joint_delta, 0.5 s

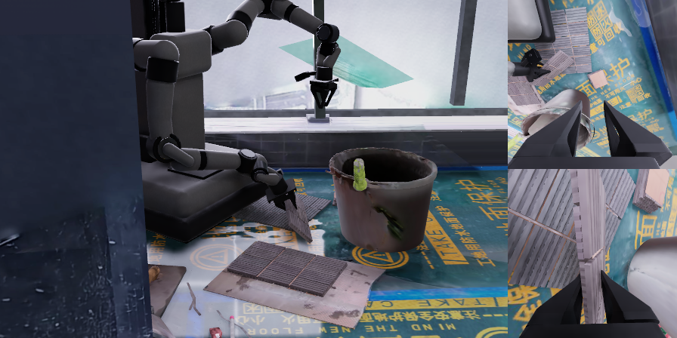R joints -2 14 -63 -92 -67 20 -45, 325 155 58, 25 45 -86, 75 47 46, 26. L joints -22 111 -20 -121 -67 -68 -10, 303 405 361, 0 -1 -100, 1 100 -1, 35. Camera 1237 -1472 878, -51 79 -34, 84 55 0

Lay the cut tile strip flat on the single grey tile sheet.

R504530541516571386523503 L500500500500500500500499
